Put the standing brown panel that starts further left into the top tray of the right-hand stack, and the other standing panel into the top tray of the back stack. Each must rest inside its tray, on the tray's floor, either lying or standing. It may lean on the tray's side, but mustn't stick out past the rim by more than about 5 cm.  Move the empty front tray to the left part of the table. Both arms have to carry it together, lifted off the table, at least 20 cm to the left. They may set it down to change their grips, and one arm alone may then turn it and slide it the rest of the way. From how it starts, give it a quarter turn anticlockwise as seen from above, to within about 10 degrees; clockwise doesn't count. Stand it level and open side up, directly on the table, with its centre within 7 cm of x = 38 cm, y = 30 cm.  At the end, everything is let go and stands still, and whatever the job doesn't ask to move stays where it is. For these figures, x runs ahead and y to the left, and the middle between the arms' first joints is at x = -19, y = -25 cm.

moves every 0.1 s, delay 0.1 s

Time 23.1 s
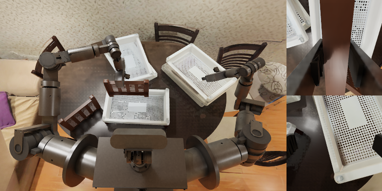C563 R600748410470585544589509544096e646758360 L462749396500600500497500400024e384665380

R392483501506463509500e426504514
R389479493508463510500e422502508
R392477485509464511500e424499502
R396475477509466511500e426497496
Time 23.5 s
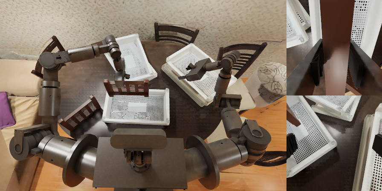C563 R558741410441575529555511583096e619759365 L462749396500600500497500400024e384665380

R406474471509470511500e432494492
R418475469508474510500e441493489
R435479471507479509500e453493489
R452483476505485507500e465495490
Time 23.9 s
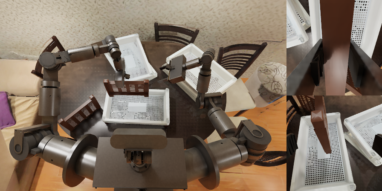C563 R517729398420560507511502599096e591756363 L462749396500600500497500400024e384665380

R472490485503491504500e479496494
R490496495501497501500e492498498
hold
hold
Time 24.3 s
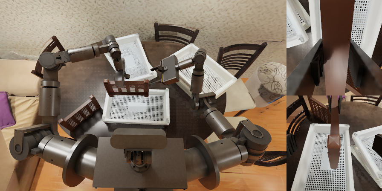C563 R510727395418557502503500600096e584756360 L462749396500600500497500400024e384665380

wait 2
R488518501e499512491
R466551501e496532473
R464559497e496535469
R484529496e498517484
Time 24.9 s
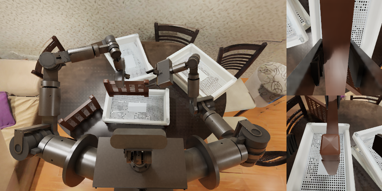C563 R501739396418557503504500600096e583762356 L462749396500600500497500400024e384665380

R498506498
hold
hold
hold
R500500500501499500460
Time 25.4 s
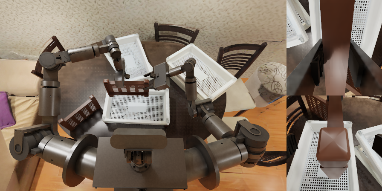C563 R499744395418558502503501600096e582766352 L462749396500600500497500400024e384665380

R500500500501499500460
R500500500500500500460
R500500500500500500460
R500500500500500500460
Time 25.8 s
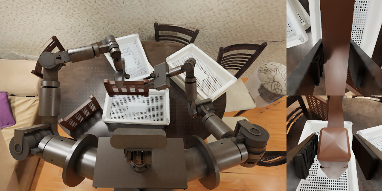C563 R499744395418558502503500600028e582766352 L462749396500600500498500400024e384665380

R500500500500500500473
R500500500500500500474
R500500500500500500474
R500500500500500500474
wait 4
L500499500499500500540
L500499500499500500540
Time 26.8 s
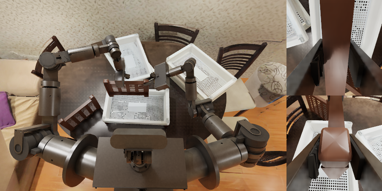C563 R499744395418558502503500600027e582766352 L462749396500600500497500400039e384665380

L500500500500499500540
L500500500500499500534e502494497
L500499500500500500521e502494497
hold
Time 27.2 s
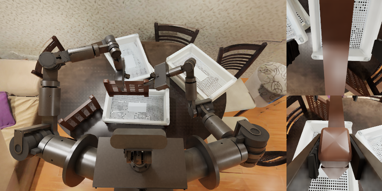C563 R499744395418558502503500600027e582766352 L462749396501600500498500400094e384664380

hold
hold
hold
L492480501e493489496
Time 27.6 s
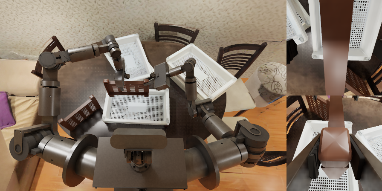C563 R499744395418558502503500600027e582766352 L462749396500600500497500400096e383663379

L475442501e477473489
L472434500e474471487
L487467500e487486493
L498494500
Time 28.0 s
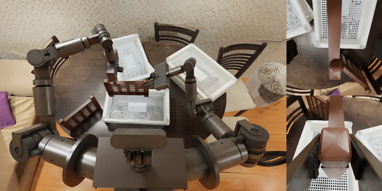C563 R499744395418558502503500600027e582766352 L454729397500600500497500400096e377656376

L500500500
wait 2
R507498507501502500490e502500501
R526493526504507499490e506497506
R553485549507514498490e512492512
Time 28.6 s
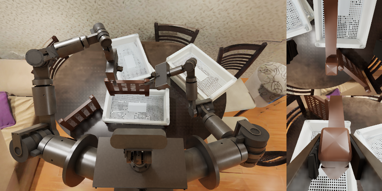C563 R502744398419558506506499600027e583765353 L454729396500600500497500400096e376655376

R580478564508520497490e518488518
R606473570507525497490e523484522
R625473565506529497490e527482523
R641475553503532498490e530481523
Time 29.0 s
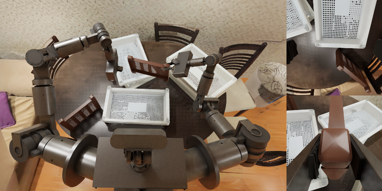C563 R542735424429560537537487592027e591760360 L454729396500600500497500400096e376655376

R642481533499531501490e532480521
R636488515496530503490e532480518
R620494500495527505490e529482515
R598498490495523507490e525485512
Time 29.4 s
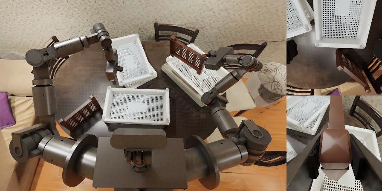C563 R602728434453562563575490566027e604752368 L454729396500600500497500400096e376655376

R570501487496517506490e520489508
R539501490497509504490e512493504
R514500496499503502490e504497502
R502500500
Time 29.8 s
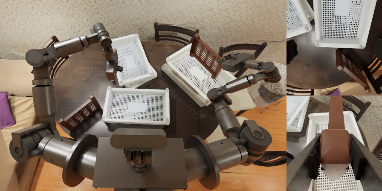C563 R627729429462562568587500549027e612748371 L454729396500600500497500400096e376655376

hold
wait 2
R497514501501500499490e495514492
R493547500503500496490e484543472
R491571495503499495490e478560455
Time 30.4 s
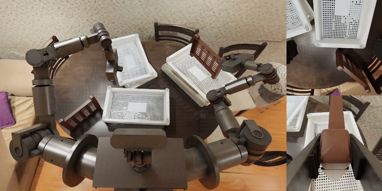C563 R627734430463561570587497549027e610752368 L454729396500600500497500400096e376655376

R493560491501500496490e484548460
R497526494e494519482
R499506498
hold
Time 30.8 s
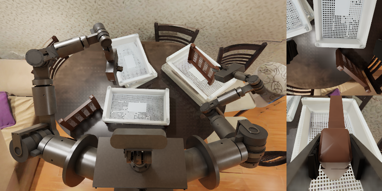C563 R625752428466562571587492548027e604768356 L454729396500600500497500400096e376655376

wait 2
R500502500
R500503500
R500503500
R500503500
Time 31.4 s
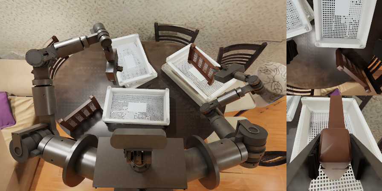C563 R625753428466562571587492548027e604769355 L454729396500600500497500400096e376655376

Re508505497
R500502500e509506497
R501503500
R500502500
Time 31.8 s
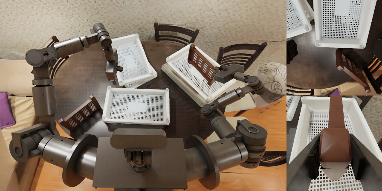C563 R625754428466561571587492548027e606770354 L454729396500600500497500400096e376655376

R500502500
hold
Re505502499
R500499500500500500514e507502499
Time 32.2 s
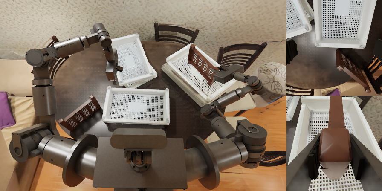C563 R625754428466561571587492548027e606771353 L454729396500600500497500400096e376655376

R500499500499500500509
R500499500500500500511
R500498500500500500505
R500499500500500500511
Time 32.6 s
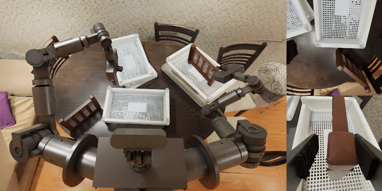C563 R625754428466562571587492549043e608771353 L454729396500600500497500400096e376655376

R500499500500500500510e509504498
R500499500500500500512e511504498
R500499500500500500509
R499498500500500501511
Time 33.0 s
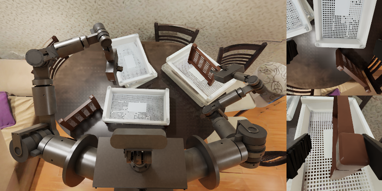C563 R625754428466562571587492548061e609772353 L454729396500600500497500400096e376655376

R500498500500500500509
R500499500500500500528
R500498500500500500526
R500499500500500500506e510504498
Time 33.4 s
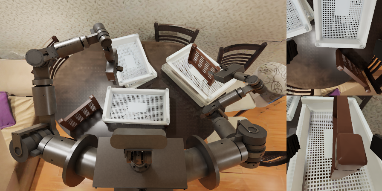C563 R625753428466562571587492549096e609772353 L454729396500600500497500400096e376655376

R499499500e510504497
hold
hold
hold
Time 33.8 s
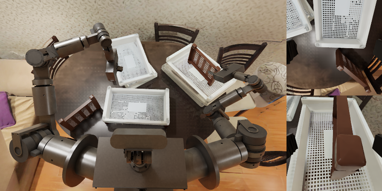C563 R625753428466562571587492548096e611772353 L454729396500600500497500400096e376655376

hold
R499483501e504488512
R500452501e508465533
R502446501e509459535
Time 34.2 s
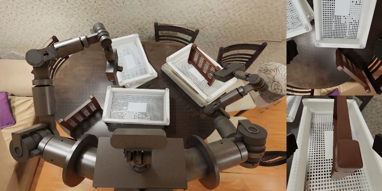C563 R624747428466562570587492549096e612769356 L454729396500600500497500400096e376655376

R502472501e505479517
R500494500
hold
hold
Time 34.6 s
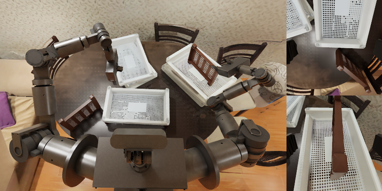C563 R625737428466562571587492549096e614760363 L454730396500600500497500400096e376655376

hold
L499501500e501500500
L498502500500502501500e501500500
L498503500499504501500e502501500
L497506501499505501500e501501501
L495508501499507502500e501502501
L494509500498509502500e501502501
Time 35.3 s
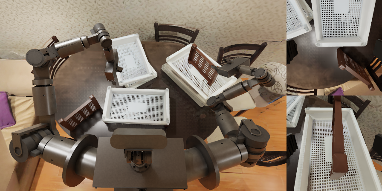C563 R625737428466562571587492549096e614760363 L453731397499600499490499400096e376655376

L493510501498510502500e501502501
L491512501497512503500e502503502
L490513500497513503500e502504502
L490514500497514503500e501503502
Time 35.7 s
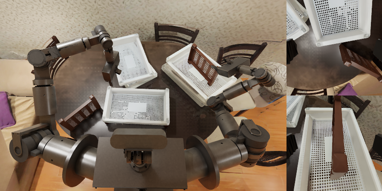C563 R625737428466562571587492549096e614760363 L449736397494600496473495404096e377656377

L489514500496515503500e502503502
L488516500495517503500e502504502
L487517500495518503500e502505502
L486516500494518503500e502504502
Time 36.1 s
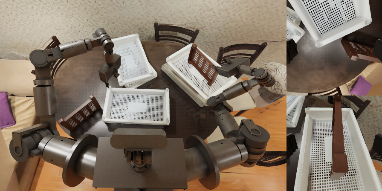C563 R625737428466562571587492549096e614760363 L444742397488599492450487414096e378658377

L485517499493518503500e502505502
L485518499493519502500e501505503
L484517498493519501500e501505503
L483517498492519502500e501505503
